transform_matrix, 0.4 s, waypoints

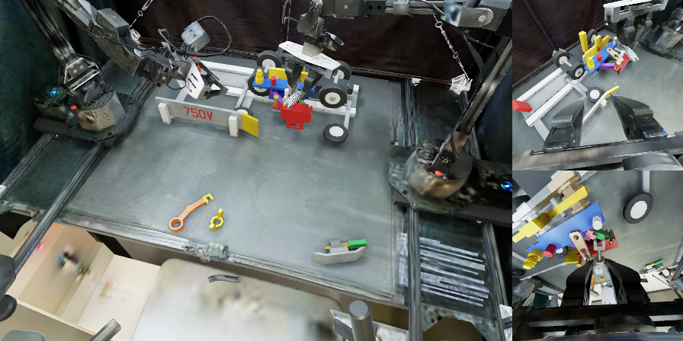R 85 -98 159, -19 9 -98, -42 -91 -1, 19. L 50 96 181, 58 -59 -57, -71 -71 0, 45. Camera -563 -161 708, 57 15 -81, 25 -97 -1
right matrix: 0.886 -0.425 -0.186 0.085 -0.414 -0.905 0.094 -0.098 -0.209 -0.006 -0.978 0.159; gripper: 0.019
left matrix: 0.401 -0.709 0.580 0.050 -0.400 -0.705 -0.585 0.096 0.824 0.003 -0.567 0.181; gripper: 0.045

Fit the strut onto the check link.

right matrix: 0.889 -0.417 -0.192 0.091 -0.405 -0.909 0.101 -0.097 -0.217 -0.012 -0.976 0.151; gripper: 0.007
left matrix: 0.395 -0.717 0.574 0.050 -0.403 -0.697 -0.593 0.096 0.825 0.003 -0.565 0.181
